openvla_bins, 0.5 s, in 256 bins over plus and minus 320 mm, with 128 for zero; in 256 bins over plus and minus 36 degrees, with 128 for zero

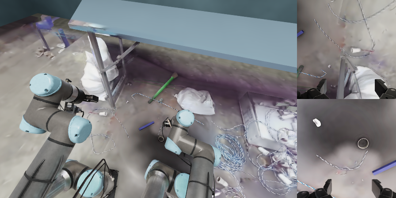R 162 181 841, -1 32 95, -100 -4 0, 76. L -339 8 699, -2 18 98, -100 -5 -1, 88. Camera 979, 2 -62 -78

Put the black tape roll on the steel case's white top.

115 147 145 118 126 127 208 128 128 128 128 128 128 255
